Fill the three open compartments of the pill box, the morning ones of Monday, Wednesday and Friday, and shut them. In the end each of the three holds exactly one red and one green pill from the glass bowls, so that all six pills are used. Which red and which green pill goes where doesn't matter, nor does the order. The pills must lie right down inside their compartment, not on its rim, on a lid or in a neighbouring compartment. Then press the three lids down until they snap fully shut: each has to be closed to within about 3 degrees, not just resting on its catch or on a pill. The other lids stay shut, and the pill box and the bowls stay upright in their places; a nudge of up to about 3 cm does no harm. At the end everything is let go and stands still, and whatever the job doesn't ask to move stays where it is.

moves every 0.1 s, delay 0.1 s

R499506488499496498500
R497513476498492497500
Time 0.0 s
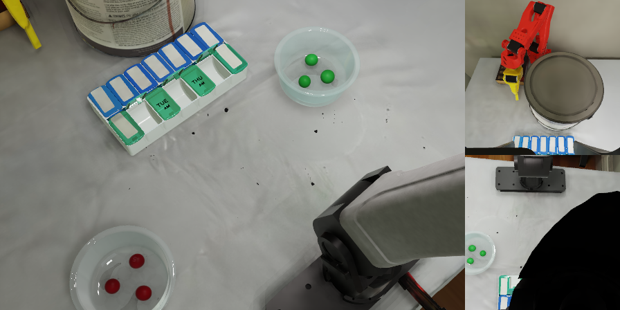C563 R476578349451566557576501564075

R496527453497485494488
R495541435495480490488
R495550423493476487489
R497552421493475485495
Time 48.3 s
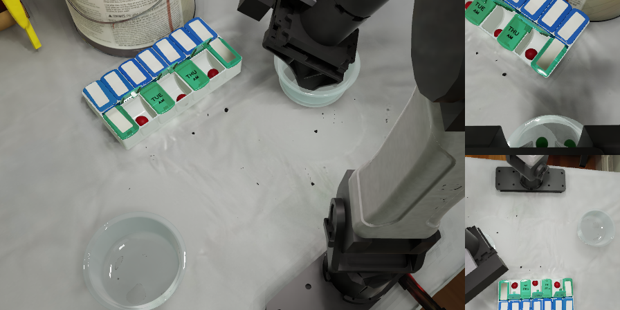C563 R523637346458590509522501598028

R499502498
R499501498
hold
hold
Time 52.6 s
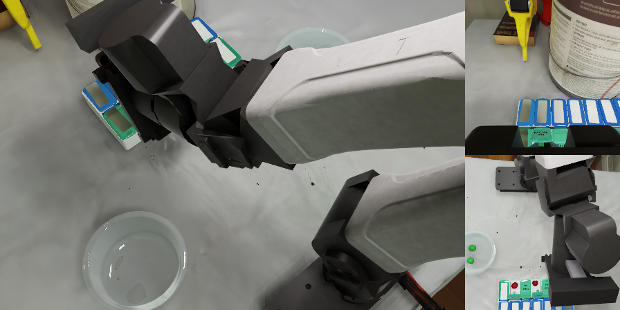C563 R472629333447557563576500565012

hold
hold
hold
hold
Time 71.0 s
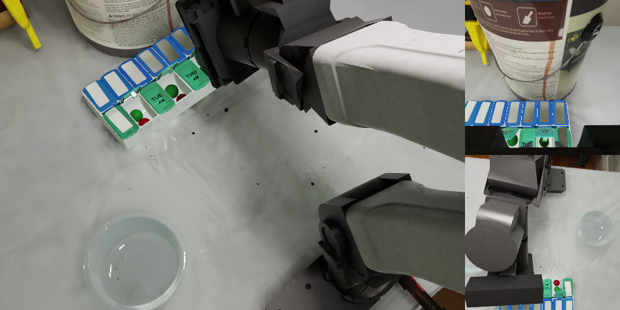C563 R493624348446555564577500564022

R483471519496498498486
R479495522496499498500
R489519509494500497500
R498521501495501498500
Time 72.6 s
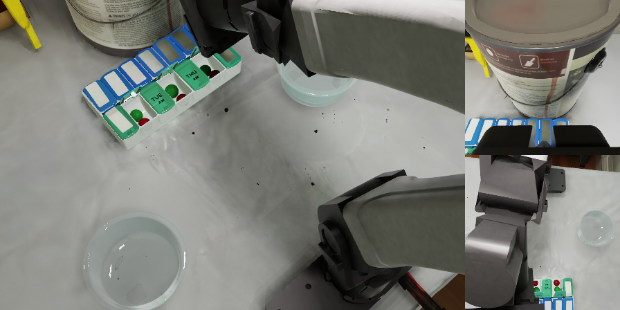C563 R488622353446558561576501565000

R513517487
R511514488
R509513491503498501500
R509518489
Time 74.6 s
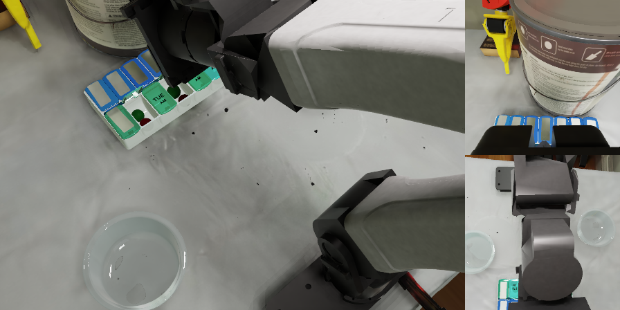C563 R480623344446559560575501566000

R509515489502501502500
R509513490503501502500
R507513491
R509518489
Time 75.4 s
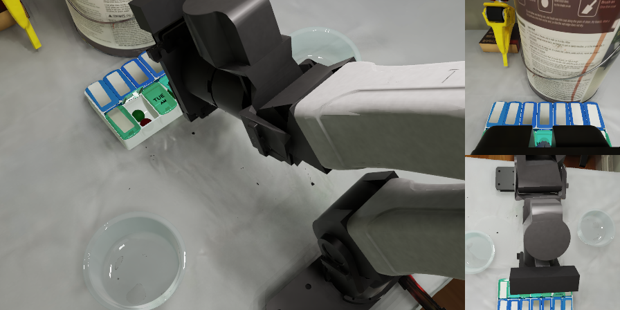C563 R483629340444550566576501565000

R505509492492499493500
R496492500492499492500
R483472506492499492500
R470453512494499495500
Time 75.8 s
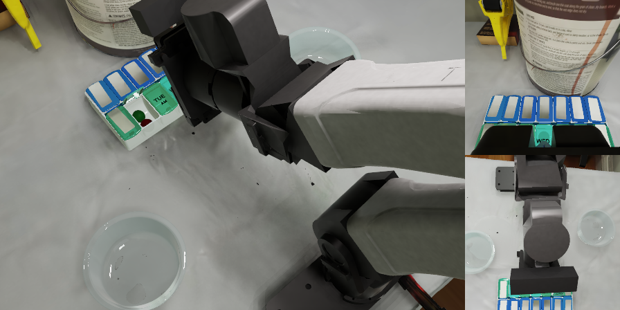C563 R483629340446555564576500565000

R463458501493499494500
R464474489489500491500
R480504478488501489500
R497524477489503489500
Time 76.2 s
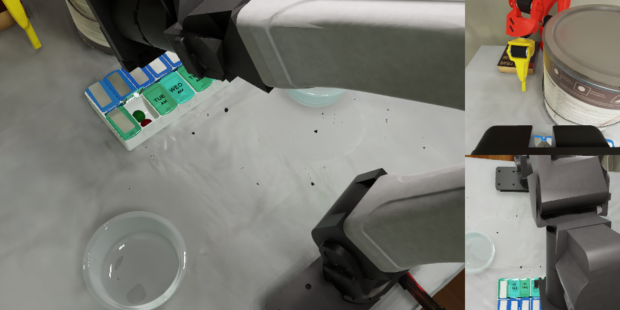C563 R467612343443556560573502568000

R513534480492504490500
R517535484495504493500
R519534483497502495500
R516529484499501497500
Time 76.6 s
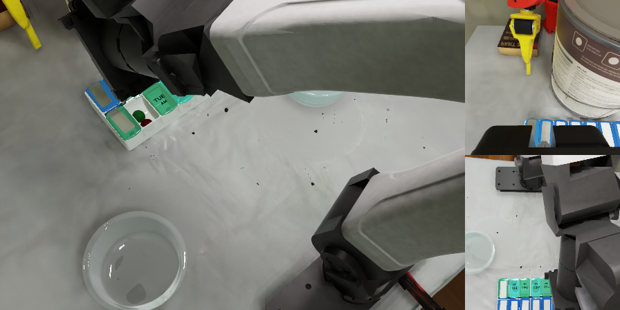C563 R469621336450565557575501566000

R511519486
R508512489
R507512490
R509517488
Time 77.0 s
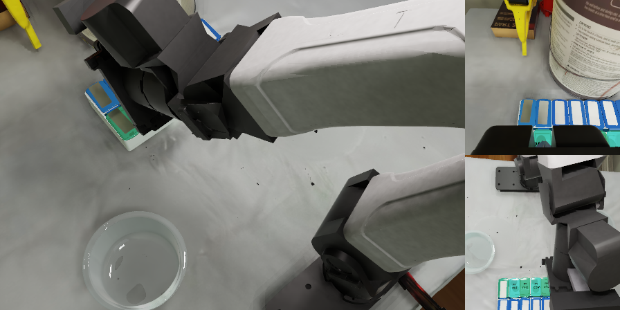C563 R473628333451564558576500565000

R510521486498499498500
R511524485496499497500
R511522485496498496500
R509518488496499496500
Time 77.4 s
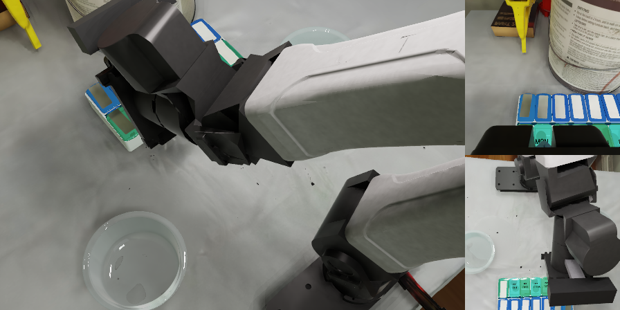C563 R474631331449561560577500564000

R504502494495498495500
R500486500494498494500
R508467498495498495540
R515450496498498498540
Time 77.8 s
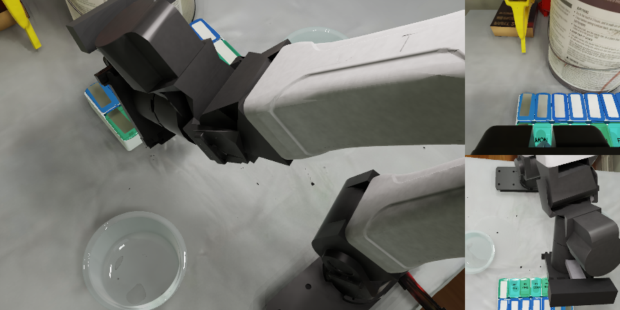C563 R474629331450563560577500564004

R530453488501497500540
R541467483501497498540
R539489483498496495527
R530503485496496492516
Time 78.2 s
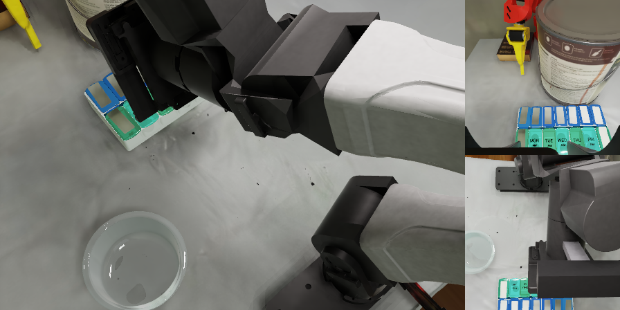C563 R480611332447555565578503562067

R518512487495495492500
R509512488495495493500
R505508491497496495500
R504506493498496496500
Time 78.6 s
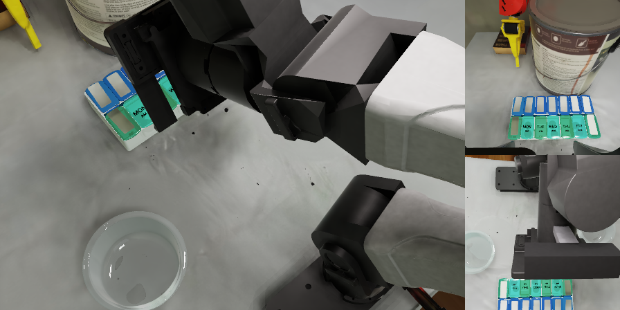C563 R485612330448558563578501563074

R503504494498496497500
R503504495498497497500
R502503495498497498500
R501501497
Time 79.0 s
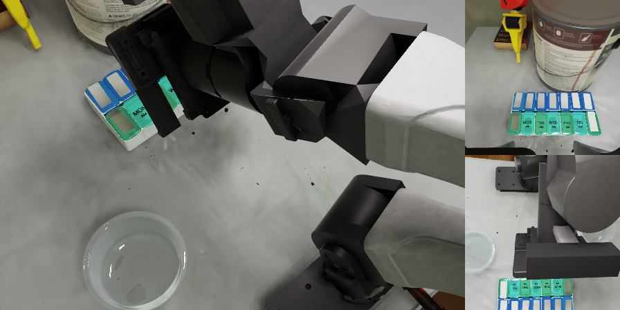C563 R486613329449560561577500564074

hold
hold
R500498501
R499497501
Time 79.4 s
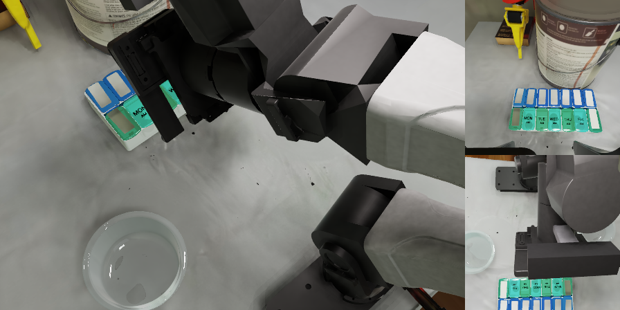C563 R486614328448562559575500566074

R499498501
R499498501
R499498501
R499498501
R499498501
R499498501
R499498501
R499498501
R499498501
R499498501
R499498501
R499498501
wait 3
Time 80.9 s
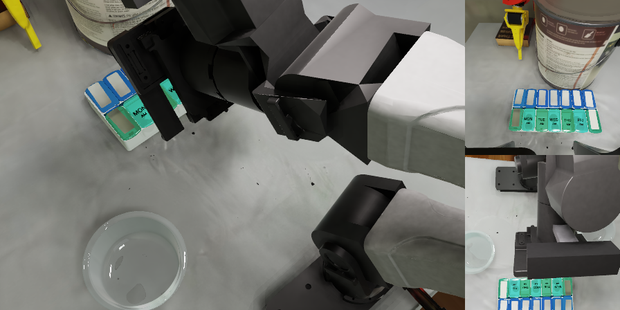C563 R486613328448561560576500566074

hold
hold
hold
hold
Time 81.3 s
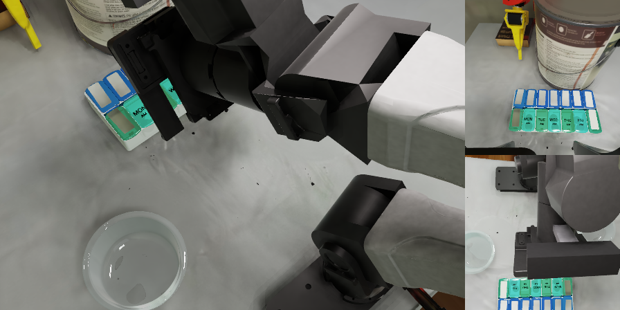C563 R486613328448561560576500566074

done
